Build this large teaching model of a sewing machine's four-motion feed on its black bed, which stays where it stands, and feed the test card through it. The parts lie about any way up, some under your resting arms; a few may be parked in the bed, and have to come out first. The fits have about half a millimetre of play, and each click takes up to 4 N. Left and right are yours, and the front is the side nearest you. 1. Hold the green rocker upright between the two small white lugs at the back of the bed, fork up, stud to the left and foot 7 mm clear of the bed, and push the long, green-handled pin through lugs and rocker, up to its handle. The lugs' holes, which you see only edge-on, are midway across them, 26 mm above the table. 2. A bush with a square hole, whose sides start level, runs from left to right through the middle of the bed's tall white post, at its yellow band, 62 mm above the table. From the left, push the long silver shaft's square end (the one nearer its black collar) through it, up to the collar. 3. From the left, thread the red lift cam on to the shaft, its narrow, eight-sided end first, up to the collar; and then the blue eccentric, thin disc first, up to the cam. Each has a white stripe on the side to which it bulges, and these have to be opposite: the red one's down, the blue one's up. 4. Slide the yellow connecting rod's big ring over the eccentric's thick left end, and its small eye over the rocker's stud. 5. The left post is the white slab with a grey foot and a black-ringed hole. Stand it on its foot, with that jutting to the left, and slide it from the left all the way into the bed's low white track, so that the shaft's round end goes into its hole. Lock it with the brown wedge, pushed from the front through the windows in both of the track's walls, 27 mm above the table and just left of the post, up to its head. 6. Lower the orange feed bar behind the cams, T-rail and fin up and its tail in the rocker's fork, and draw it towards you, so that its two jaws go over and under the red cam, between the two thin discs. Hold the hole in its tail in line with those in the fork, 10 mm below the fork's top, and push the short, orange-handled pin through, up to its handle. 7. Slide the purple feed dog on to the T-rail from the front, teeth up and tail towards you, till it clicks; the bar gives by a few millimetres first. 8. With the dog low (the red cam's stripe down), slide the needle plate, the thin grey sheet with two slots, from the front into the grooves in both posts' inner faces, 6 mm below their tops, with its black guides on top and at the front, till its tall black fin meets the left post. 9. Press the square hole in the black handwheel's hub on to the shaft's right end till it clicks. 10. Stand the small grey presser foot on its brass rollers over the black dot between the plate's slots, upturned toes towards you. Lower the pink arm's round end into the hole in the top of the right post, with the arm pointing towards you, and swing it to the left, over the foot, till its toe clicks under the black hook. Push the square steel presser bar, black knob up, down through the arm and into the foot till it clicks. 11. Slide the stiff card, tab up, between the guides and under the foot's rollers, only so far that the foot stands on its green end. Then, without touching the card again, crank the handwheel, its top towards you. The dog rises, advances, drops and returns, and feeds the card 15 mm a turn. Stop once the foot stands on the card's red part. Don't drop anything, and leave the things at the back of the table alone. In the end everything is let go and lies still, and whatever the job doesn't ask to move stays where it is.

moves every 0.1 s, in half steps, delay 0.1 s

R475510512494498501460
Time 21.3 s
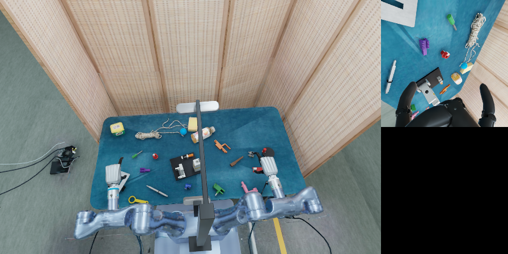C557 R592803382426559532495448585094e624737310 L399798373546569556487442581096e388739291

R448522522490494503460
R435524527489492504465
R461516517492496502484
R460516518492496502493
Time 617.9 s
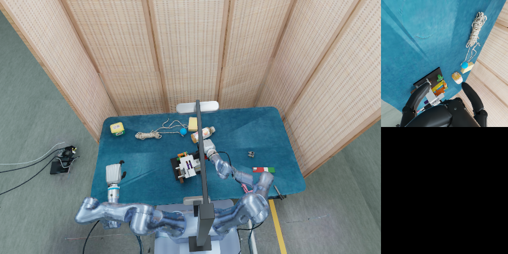C557 R511808401441579483471499596010e587771340 L399799373547569556488443581049e389739305

R502506492e503492505
R500506496e504492507
R500504496
R500504496
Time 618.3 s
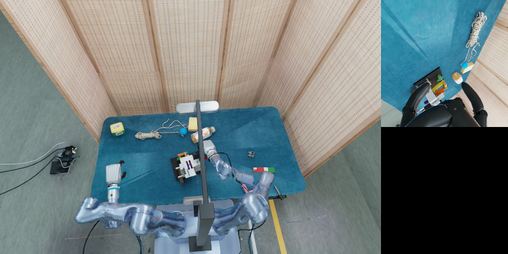C557 R511809400441579483471499596009e588770340 L399799373547569556488443581049e389739305

R500502496
R500502496
R500502496
R500502496
R500502496
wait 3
R502494512
R506484524
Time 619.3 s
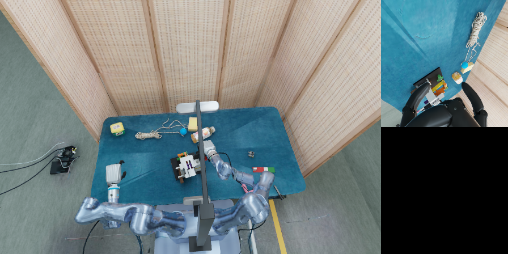C557 R511809400441579482471500596009e589769341 L399799373547569556488443581049e389739305

R522460531502498499495
R535440531
R530444525515490494495
R519458517526480490495
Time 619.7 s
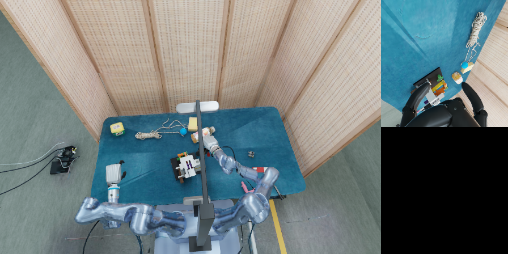C557 R516800405444581482467498594009e594763343 L399799373547569556488443581049e389739305

R512474509528476489495
R515484506527476487495
R512496498527476487495
R512504493528476489495
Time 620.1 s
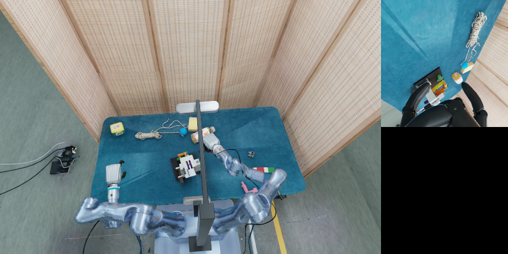C557 R518798405453587487452487587009e600761339 L399799373547569556488443581049e389739305

R515508490527476487495
R515508490529476486495
R513510490529474486495
R516514491527474487495
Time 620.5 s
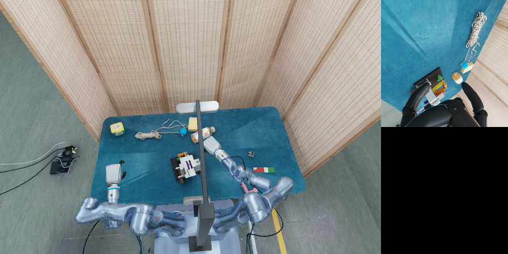C557 R521800402463593497436477573009e607763328 L399799373547569556488443581049e389739305

R516514491527476487495
R514514492529476486495
R510516492529474486495
R512516493527474487495
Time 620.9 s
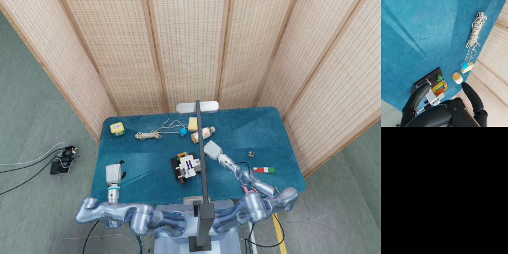C557 R523804400471595509422472555009e610766317 L399799373547569556488443581049e389739305

R513516495527476487495
R512516493527476487495
R510518492527474487495
R510520494527474487495
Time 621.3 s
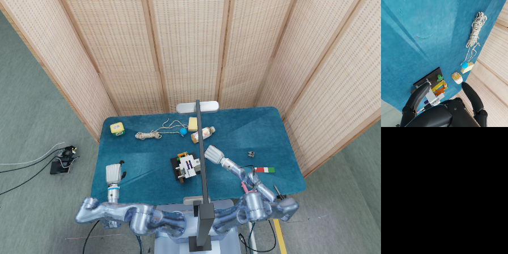C557 R526808399478595522411471534009e607771308 L399799373547569556488443581049e389739305

R511520491525474488495
R510520490524476486495
R511522491524476486495
R510526492525474488495
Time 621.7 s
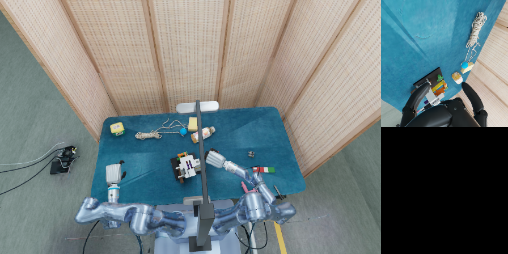C557 R528812397482591536404476513009e604775305 L399799373547569556488443581049e389739305

R510526492525474488495
R506524490525474488495
R508530489524474486495
R508538489524474486495
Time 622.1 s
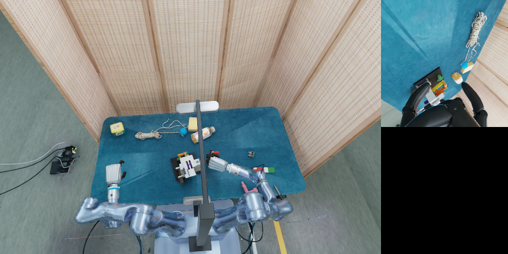C557 R531818396483585550402485491009e601777310 L399799373547569556488443581049e389739305

R506542490521476488495
R502540492517480493495
R501534493515484494495
R499520494509488495495
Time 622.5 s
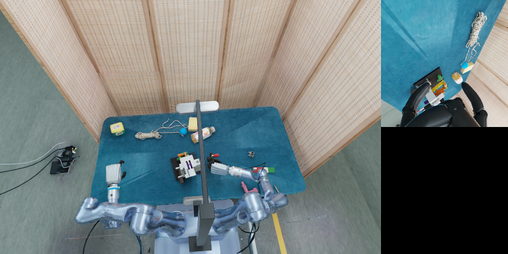C557 R533827395481577561403496474009e598777318 L399799373547569556488443581049e389739305

R492514493503494498495
R487514493502496499495
R486516492e496500509
R489512492502496499495
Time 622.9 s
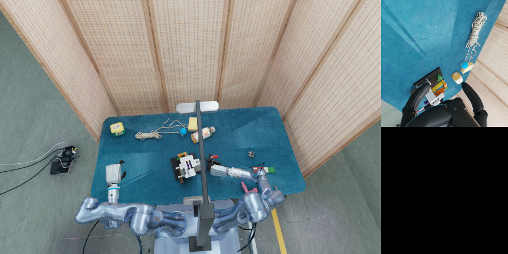C557 R531829394480576561404497472009e596778321 L399799373547569556488443581049e389739305

R493512495
R493512495502498499495
R487512493502496499495
R492508493
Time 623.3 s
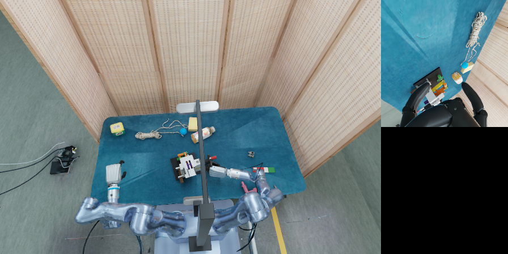C557 R530832393480576562404498471009e595778322 L399799373547569556488443581049e389739305

R494504494
R498502497
R498502497
R498502497
R500502496
R500502496
R500502496
R500504496
R500504496
R498504497
R498502497
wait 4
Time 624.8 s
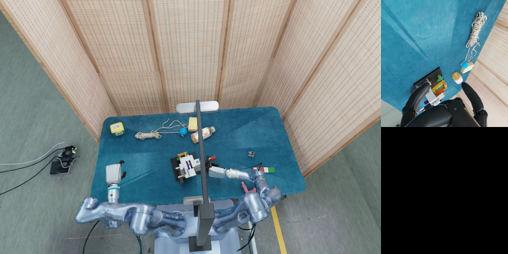C557 R529832393479575562405498470009e594778323 L399799373547569556488443581049e389739305

hold
hold
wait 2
R495500498501502497495
R489500497
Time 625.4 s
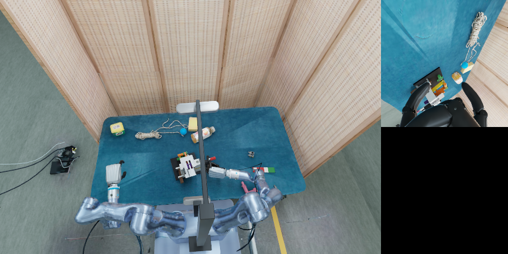C557 R528832393479576562405499470009e594778322 L399799373547569556488443581049e389739305

R491504496500502496495
R496504497
hold
R503504501
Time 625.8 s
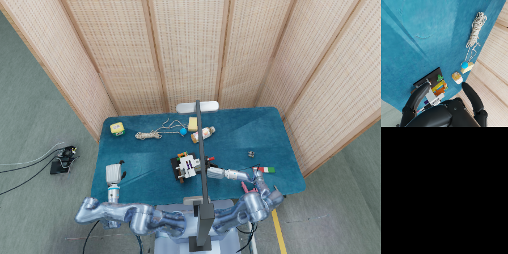C557 R527832392481576562404500470009e595779320 L399799373547569556488443581049e389739305

hold
hold
hold
R502502499
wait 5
R499500498
R496500497
R492500498
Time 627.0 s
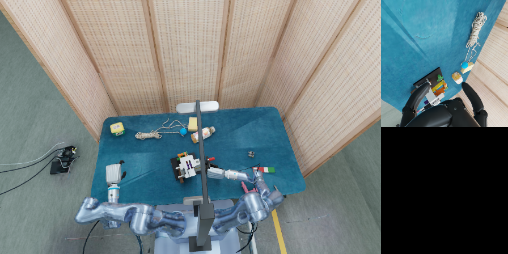C557 R527833392481576562404501470009e595779320 L399799373547569556488443581049e389739305

R492500498
R492500498
R492500498
R490500499
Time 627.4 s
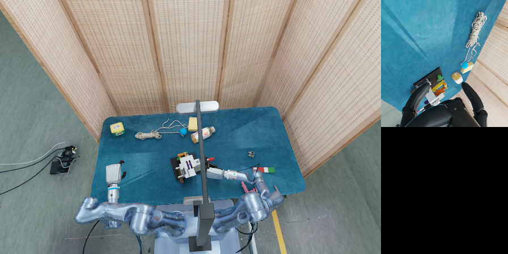C557 R526833391482576562404501471009e595779319 L399799373547569556488443581049e389739305

R489500497e506496506
R489500497e506494506
R500500500
hold
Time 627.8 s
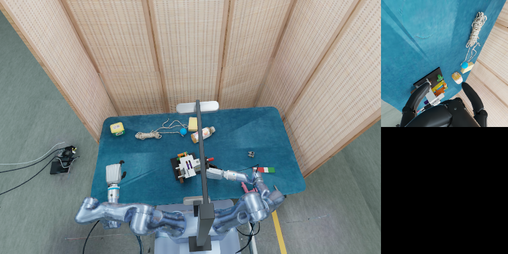C557 R525833391482576562404501471009e596778319 L399799373547569556488443581049e389739305

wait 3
R497500499
R495500498
R495500498
R495500498
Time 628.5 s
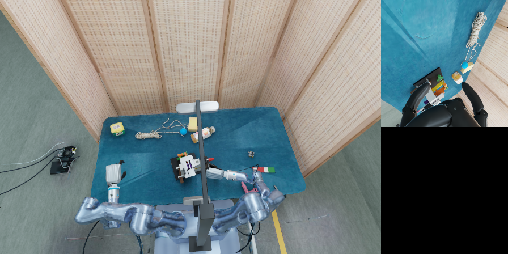C557 R525833391482576562404501471009e596778320 L399799373547569556488443581049e389739305

R495500498
R495500498
R495500498
R495500498
R496500497
R496500497
R495500498
R495500498
R496500497
R499500498
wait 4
R504500500
R510500501
R514500504
R512500505
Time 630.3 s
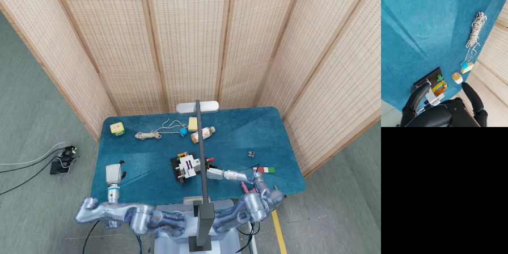C557 R526833391481576562405501470009e596778320 L399799373547569556488443581049e389739305

R507498505
R505496504
R505496504
R506498506
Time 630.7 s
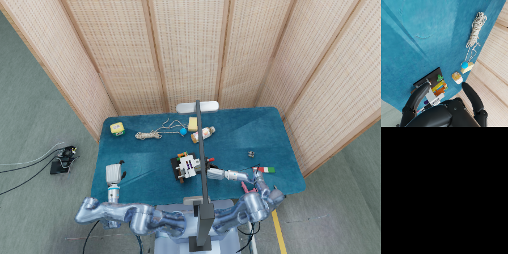C557 R526833391481576562405501470009e596778320 L399799373547569556488443581049e389739305

R506498506
R506498506
R505498504
R505498504
R505498504
R505498504
R505498504
R505498504
R502498503
hold
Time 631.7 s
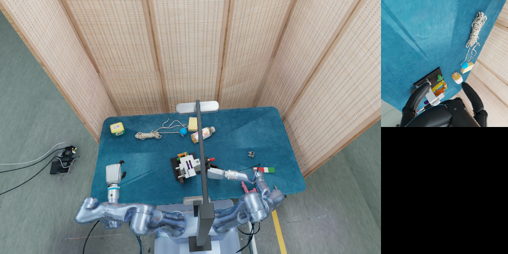C557 R527833391481576562405501470009e596778320 L399799373547569556488443581049e389739305

hold
hold
R497502504500502500495
R496504505
R495502503
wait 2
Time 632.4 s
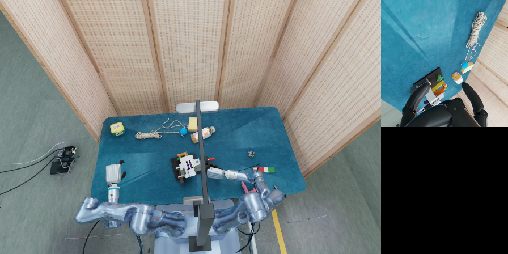C557 R527833392482576562404501471009e596778320 L399799373547569556488443581049e389739305

hold
R496500500
R495500498
R492500498
R493502495
R492502493
R489502492
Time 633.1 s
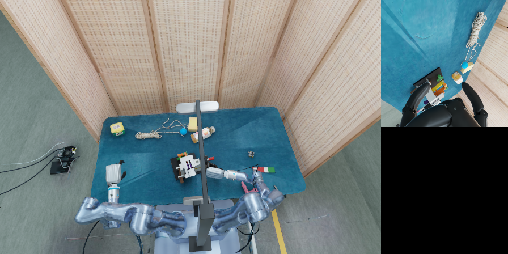C557 R526833392483576563404501472009e596778320 L399799373547569556488443581049e389739305

R486502492
R485500490
R500500500500500500495
hold
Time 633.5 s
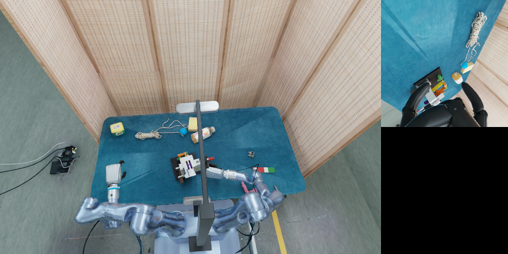C557 R526833393483576563404501473009e596778319 L399799373547569556488443581049e389739305

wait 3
R496500497
R494500497
R494500497
R494500497
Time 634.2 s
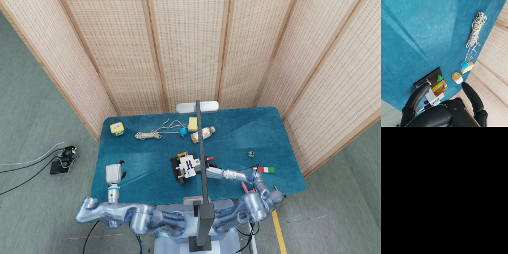C557 R526833393484576563404502473009e596778320 L399799373547569556488443581049e389739305

R494500497
R494498497
R495498496
R495498496
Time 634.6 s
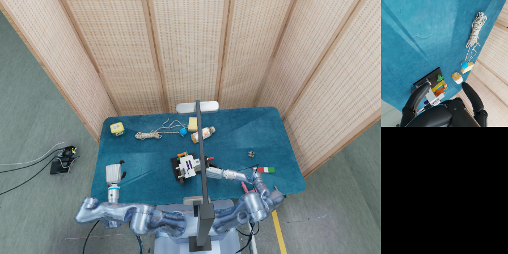C557 R526833393484576563404502473009e595778320 L399799373547569556488443581049e389739305

R496500497
R496500497
R495498496
R495498496
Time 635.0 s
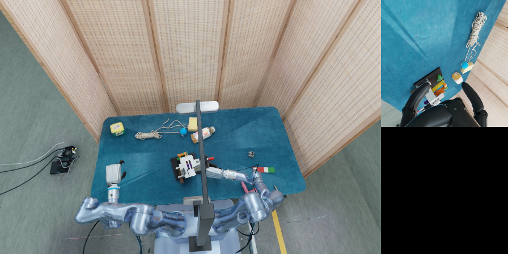C557 R526833393484576563404502473009e595778320 L399799373547569556488443581049e389739305

R495500496
R495500496
R496498497
R498498497
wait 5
R499500498
R500500500
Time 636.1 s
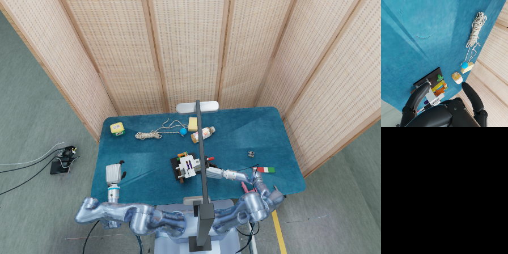C557 R526833393484576563404501473009e596778319 L399799373547569556488443581049e389739305

hold
hold
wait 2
R503498498
R506494494
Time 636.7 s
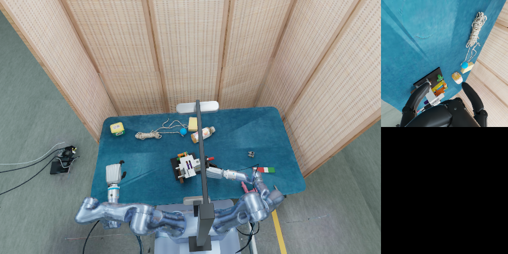C557 R526833393483576563404501473009e596778320 L399799373547569556488443581049e389739305

R507492492
R509494491500498500495
R507500496
R504502500
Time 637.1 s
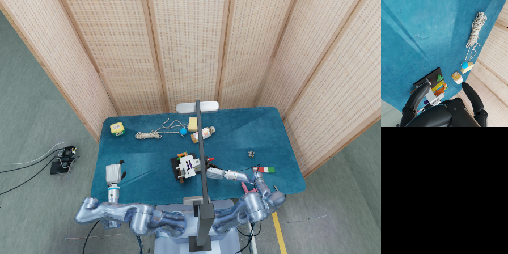C557 R526831391482576563404501471009e597778319 L399799373547569556488443581049e389739305

R504502503
R504502503
R504504503
R504504503
R504504503
R504502503
R504502503
R504504503
R504504503
R504504503
R504502503
R504502503
R504504503
R504504503
R504504503
R504502503
R504502503
R504504503
R504504503
R504504503
R504502503
R504502503
R504504503
R507508505
R511512508499502498495
R510510510
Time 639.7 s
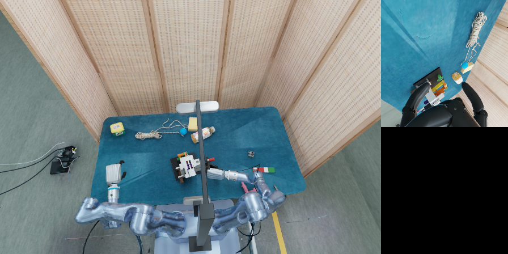C557 R527832390481576562405501470009e597777319 L399799373547569556488443581049e389739305

R509504509
R507502508
R507502508
R507502508
R507502505
R507502505
R508504507
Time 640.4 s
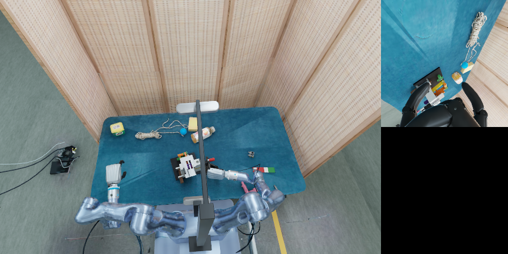C557 R527833391481576562405501470009e596778320 L399799373547569556488443581049e389739305

R508504507
R507504508
R507502508
R507502508
R508504507
R508504507
R507502508
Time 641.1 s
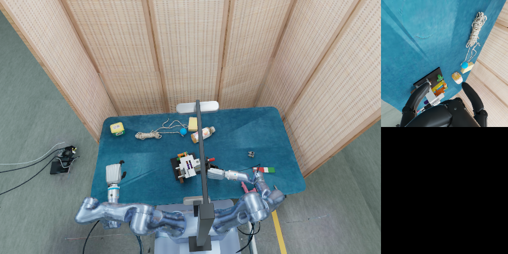C557 R527833391481576562405501470009e596778320 L399799373547569556488443581049e389739305

R506502506
R506502506
R507502508
R507502508
R508504507
R508504507
R507502508
R506502506
R506502506
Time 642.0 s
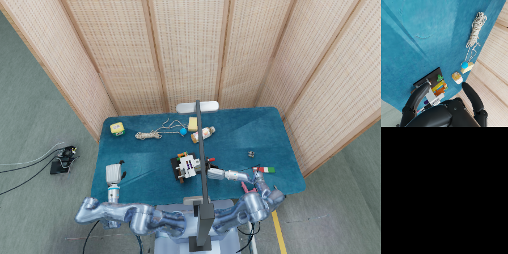C557 R527833391481576562405501470009e596778320 L399799373547569556488443581049e389739305

R508504507
R508504507
R507504508
R505502509
R507502508
R507504508
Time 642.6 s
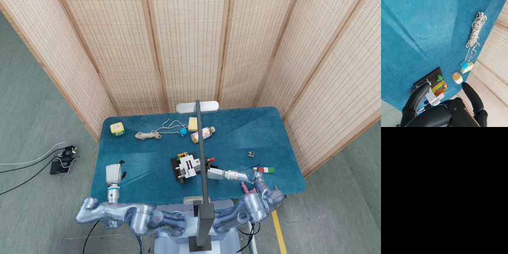C557 R527833391481576562405501470009e596778320 L399799373547569556488443581049e389739305

R508504507
R508504507
R508502507
R507502508
R507502508
R509504509
R508504507
R508502507
R507502508
R507502508
R508504507
R508504507
R508504507
R507502508
R507502508
R507502508
R508502507
R508502507
R507502508
R507502508
R508502507
R508502507
R508502507
R507502508
R507502508
R506502506
R506500506
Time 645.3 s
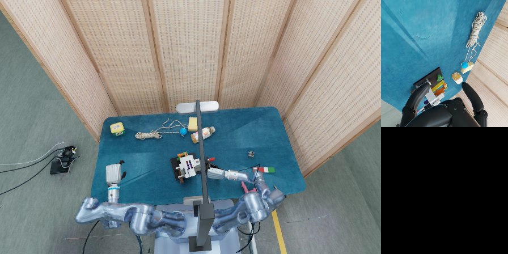C557 R527833391481576562404501471009e596778320 L399799373547569556488443581050e389739305

R506500506
R504502503
R504502503
R504502503
R504502503
R504502503
R504502503
R504502503
R504502503
R504502503
hold
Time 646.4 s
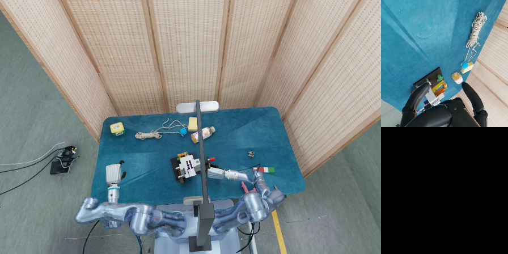C557 R527833392482576562404501471009e596778320 L399799373547569556488443581050e389739305

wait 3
R498500501
R497500499
R494500497
R493500495
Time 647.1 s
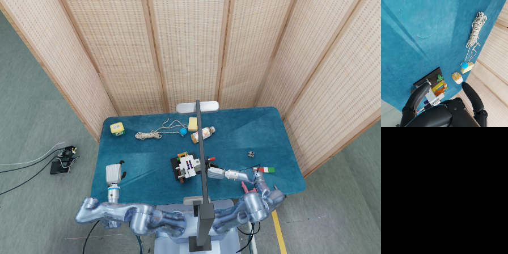C557 R528833392483576563404501472009e596778320 L399799373547569556488443581050e389739305

R491502496
R491502496
R491502496
R490500494
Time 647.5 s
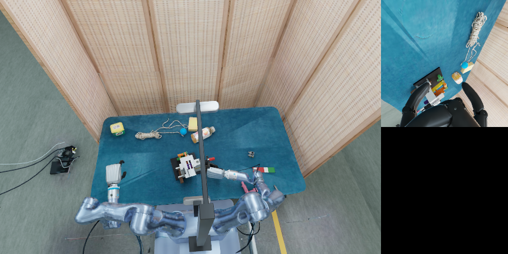C557 R527833392483576563404501472009e596778320 L399799373547569556488443581050e389739305

R492502493
R492502493
R493502495e508494502
R490500494e509492504
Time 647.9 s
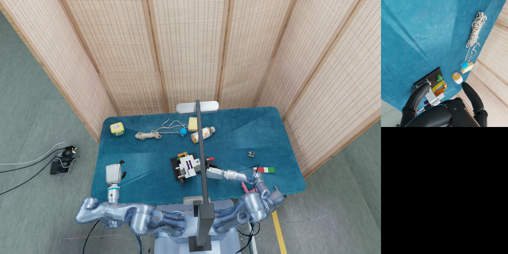C557 R526833392483576563404501473009e596778319 L399799373547569556488443581050e389739305

R489500492
R500500500500500500495
hold
hold
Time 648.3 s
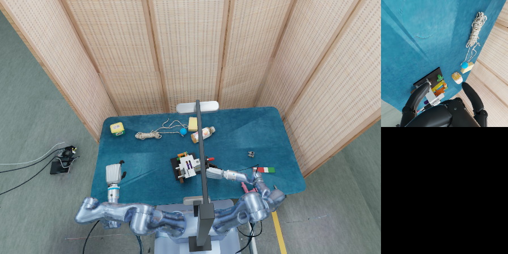C557 R526833392484576563404501473009e597777320 L399799373547569556488443581050e389739305

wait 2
R500498500
R503498498
R504496495500498500495
R504496495500496500495
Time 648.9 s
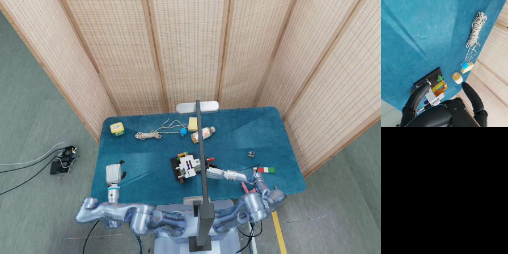C557 R526833392483576563404501473009e597777320 L399799373547569556488443581050e389739305

R500498496
R498500497
R496500497
R496502497
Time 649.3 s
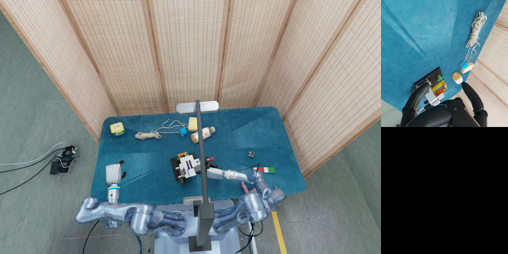C557 R526832391482576563404501471009e598776320 L399799373547569556488443581050e389739305

R496502497
R495502496
R495504496
R495504496
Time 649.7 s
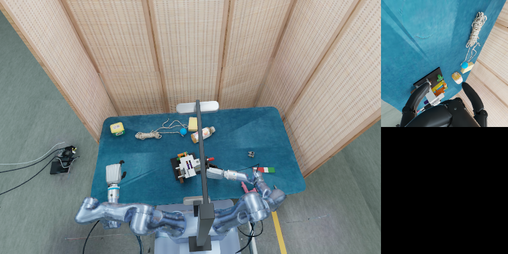C557 R526832391482576563404501471009e598777320 L399799373547569556488443581050e389739305

R495504496
R495502496
R496502497
R496502497
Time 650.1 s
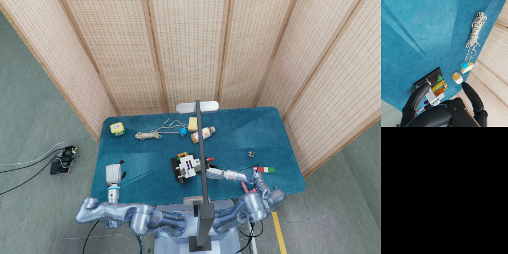C557 R525832391482576563404501471009e598777320 L399799373547569556488443581050e389739305

R496502497
R498502497
R498502497
R496502497
R496502497
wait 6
R499498498
R498498497
R498498497
hold
